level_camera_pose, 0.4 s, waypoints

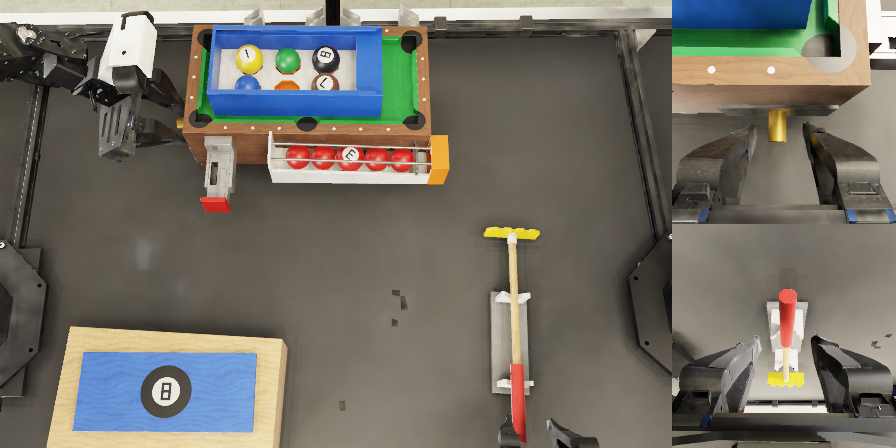R 202 706 7, 3 87 50, -100 0 5, 40. L -203 714 381, 64 77 -1, -1 0 -100, 36. Camera 782, -1 95 33, 100 1 0
R551676252503587550400500505040 L449678345564577499499500400036

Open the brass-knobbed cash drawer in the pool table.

R551677252504587550400501507040 L449678345564577499498500400035
